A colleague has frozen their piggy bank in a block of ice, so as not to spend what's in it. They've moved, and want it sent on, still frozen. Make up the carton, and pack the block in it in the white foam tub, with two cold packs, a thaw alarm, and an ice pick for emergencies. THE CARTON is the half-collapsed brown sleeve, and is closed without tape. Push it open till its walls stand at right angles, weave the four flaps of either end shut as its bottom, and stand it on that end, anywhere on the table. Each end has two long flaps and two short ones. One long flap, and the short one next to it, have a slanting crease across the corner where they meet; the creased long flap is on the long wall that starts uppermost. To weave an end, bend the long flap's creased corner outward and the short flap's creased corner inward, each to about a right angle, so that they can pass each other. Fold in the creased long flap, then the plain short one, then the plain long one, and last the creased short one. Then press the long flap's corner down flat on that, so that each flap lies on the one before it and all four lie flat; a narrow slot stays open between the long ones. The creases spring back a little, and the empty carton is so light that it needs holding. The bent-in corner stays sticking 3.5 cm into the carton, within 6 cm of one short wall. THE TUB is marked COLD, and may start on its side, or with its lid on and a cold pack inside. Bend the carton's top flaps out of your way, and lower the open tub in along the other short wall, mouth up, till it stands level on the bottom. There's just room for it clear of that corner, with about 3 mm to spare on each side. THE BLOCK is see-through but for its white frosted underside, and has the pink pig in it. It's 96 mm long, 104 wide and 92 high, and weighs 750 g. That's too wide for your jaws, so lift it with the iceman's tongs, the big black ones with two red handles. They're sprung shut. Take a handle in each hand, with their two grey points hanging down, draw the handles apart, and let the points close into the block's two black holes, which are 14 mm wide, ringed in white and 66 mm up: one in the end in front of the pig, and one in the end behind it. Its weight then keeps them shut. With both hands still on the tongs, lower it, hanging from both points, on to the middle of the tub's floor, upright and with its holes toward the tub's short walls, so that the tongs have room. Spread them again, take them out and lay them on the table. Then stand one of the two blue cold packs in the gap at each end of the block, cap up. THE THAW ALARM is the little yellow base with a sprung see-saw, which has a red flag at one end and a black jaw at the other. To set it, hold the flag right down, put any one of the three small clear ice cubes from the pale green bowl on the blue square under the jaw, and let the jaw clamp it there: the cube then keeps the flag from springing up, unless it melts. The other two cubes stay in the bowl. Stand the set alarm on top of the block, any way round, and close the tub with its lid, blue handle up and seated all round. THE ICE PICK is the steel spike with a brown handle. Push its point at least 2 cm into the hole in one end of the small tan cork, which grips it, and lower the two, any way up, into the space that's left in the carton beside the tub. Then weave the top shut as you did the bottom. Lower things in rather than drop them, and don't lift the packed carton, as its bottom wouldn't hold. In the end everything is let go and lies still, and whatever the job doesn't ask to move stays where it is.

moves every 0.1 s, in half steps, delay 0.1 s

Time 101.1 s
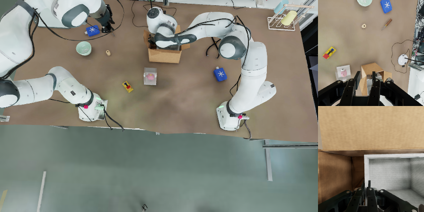C575 R504773440506599512600495493007e599670373 L442689412510594533510466594031e348644309

R508510498
R508508498
R509508500
R509508500500500500517
R510508497500500500517
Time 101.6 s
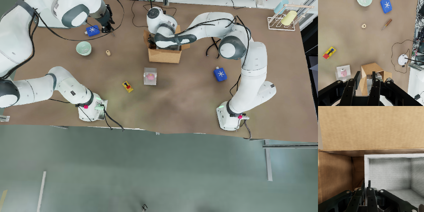C575 R504773440506599513600495492007e599670373 L442689412510594533510466594031e348644309

R510508497500500500517
R508506498500500500507
R506500499
R504498500
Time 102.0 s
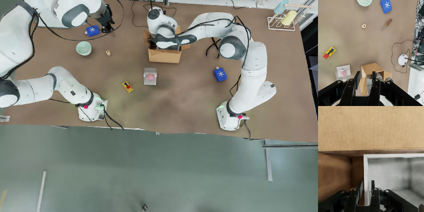C575 R505774440506599512600495493024e599670373 L442689412510594533510466594031e348644309

R504496498
R504496498
R504496498
R504496498
R504496498
R504498498
R504496500
R504474498
R503452496
R504420494
R504392491
R506362486
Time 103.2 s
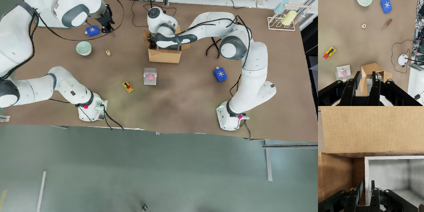C575 R504768441505599515600496492024e600667372 L442689412510594533510466594031e348644309

R503342480495500498500
R512344480491496500500
R520356483488492499500
R546404494488484499500
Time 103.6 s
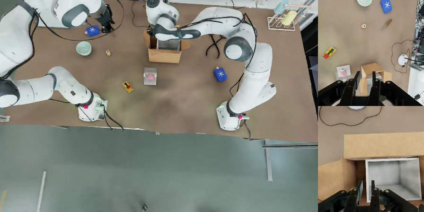C575 R505746441506598518600495491024e603661367 L442689412510594533510466594031e348644309

R569446503487478500500
R569478503486478503500
R582502503486476503500
R584512502488474504500
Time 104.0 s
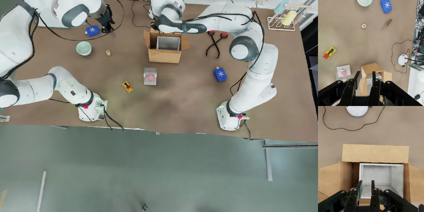C575 R514739445506598516600494500024e608656365 L442689412510594533510466594031e348644309

R589516499488472504500
R572510492490476503500
R574508491490476503500
R575506493491474505500
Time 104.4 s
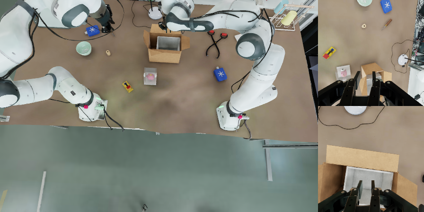C575 R526743450505599515599494511024e614653364 L442689412510594533510466594031e348644309

R583508496491472505500
R570504496491476505500
R574506496492476506500
R572506497492474506500
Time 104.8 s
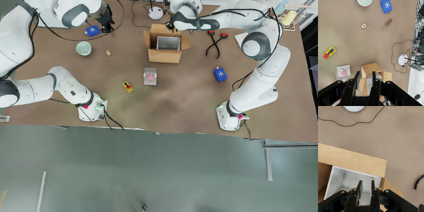C575 R538746453503599514597494522024e620650363 L442689412510594533510466594031e348644309

R580508499492472506500
R566504498494478505500
R569504499494478505508
R569504499494476505508
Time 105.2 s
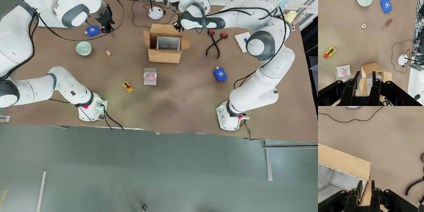C575 R551749456501599513594494533028e625647361 L442689412510594533510466594031e348644309

R575506502494472505508
R563502500495476507500
R566504502495476507500
R569504503495476507500
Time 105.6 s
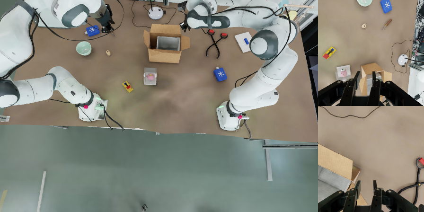C575 R561751459500599512590495542032e628646360 L442689412510594533510466594031e348644309

R575506507496474506500
R560502503496478506500
R563502504496478506500
R565504505496476506500
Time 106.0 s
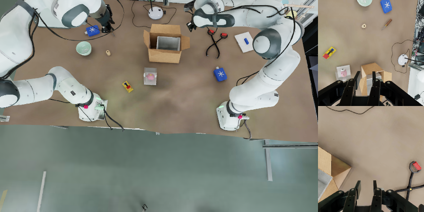C575 R572754463499599511585496552032e632645360 L442689412510594533510466594031e348644309

R574504509496472506500
R562502507497478508500
R565502509497478508500
R568504510497476508500
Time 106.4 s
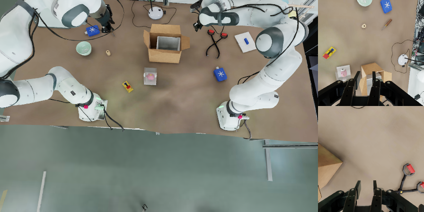C575 R583757466497599510579497561032e636645360 L442689412510594533510466594031e348644309

R576506513497474508500
R561504509499478507500
R563506513499478507500
R561508514497476508500
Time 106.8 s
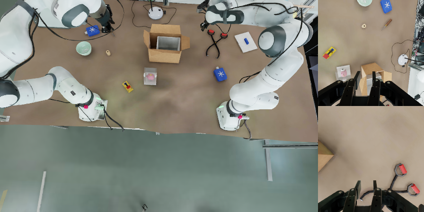C575 R595759469496599509572497569032e639645360 L442689412510594533510466594031e348644309

R568512519497474508500
R554510517498478510500
R556514521498478510500
R555518524497476513500
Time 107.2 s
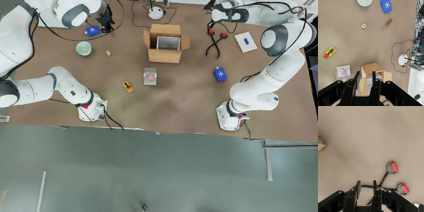C575 R607760471495600509565496576032e642646361 L442689412510594533510466594031e348644309

R564522528497474513500
R549518526497478513500
R552518532499478512500
R552516536500476513500
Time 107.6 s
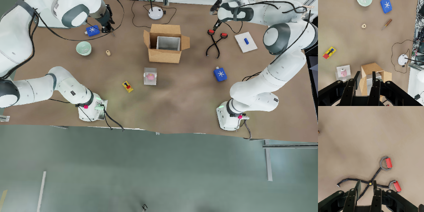C575 R619764473494600508556497583032e646647362 L442689412510594533510466594031e348644309

R559516542500474513500
R547514539498478514500
R551516539498478514500
R554516540498476514500
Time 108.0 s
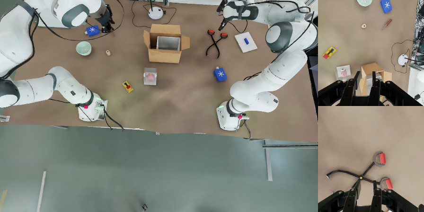C575 R630766477492599507547497588032e651649365 L442689412510594533510466594031e348644309

R562518542498474514500
R549514535497478513500
R554516535497478513500
R556516534497476513500
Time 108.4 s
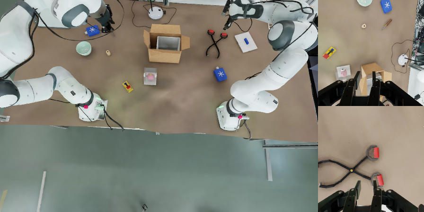C575 R640769481490599507538497592032e656653368 L442689412510594533510466594031e348644309

R564518537497472513500
R550514533497478513500
R540528531497480511500
R525536528497484511500
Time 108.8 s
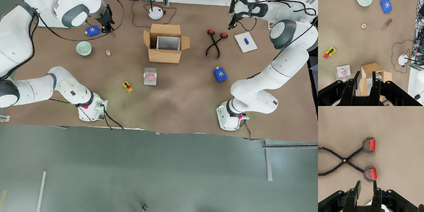C575 R650772484488599506529497596032e661657371 L442689412510594533510466594031e348644309

R517540525498484510500
R514538524497486508500
R513528520499488507500
R507522519498490505500
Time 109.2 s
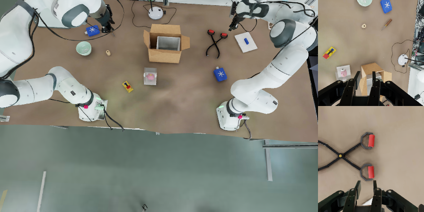C575 R653778486485599505524499597032e663660374 L442689412510594533510466594031e348644309

R502520517500492504500
R499518516500492504500
R499518516500494504500
R500520518501494502500
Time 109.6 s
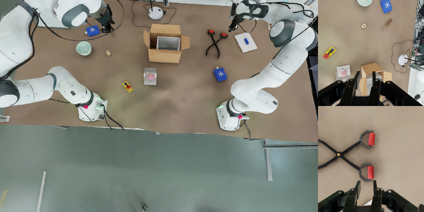C575 R653781486484599504523500597032e665663375 L442689412510594533510466594031e348644309

R500520518501494502500
R498518519501494502500
R498512519502494504500
R499508521502494504500
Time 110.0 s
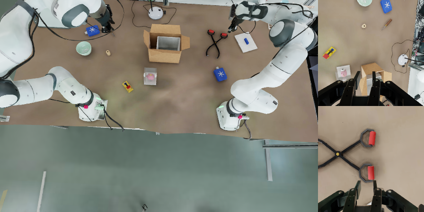C575 R653783486484599503523500597032e665664376 L442689412510594533510466594031e348644309

R499504521503494501500
R500502518503494501500
R500502518503494501500
R499502516
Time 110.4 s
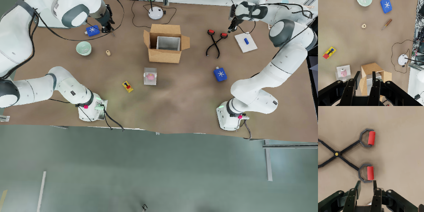C575 R653784486484599504523500597032e665664376 L442689412510594533510466594031e348644309

R499502516
R499502516
R498502514
R498502514
R498502514
R498502514
R498502514
R498502514
R499504512
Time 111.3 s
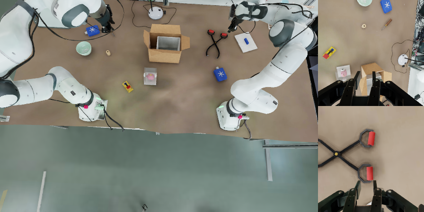C575 R653783487484599504521499598032e665664377 L442689412510594533510466594031e348644309

R500504509
R500502504
hold
hold
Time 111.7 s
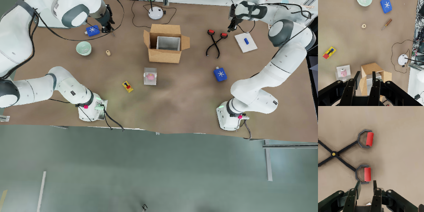C575 R653784489484599505520499598032e665666378 L442689412510594533510466594031e348644309

R501498497
R500498496
R500498496
R500498496
R500498496
R500498496
R493520495
R487542496
R482568496
R478586500
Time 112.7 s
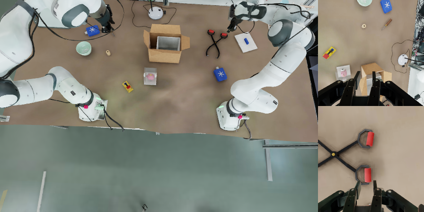C575 R652788488483599503520500598032e665667379 L442689412510594533510466594031e348644309

R482580505
R485566505
R492546506
R496530509
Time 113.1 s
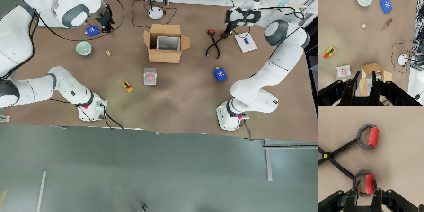C575 R649799487483598503518500598032e665672383 L442689412510594533510466594031e348644309

R498514510
R500506509
R499506507
R499506507
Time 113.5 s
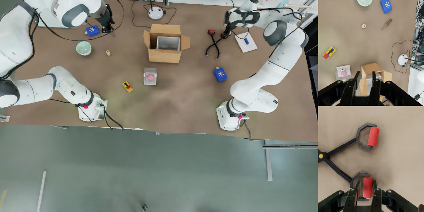C575 R649800488483599503518500598032e665673384 L442689412510594533510466594031e348644309

R501506506502506499468
R500506504500506500468
R499506503500506500469
R498506501500504500479
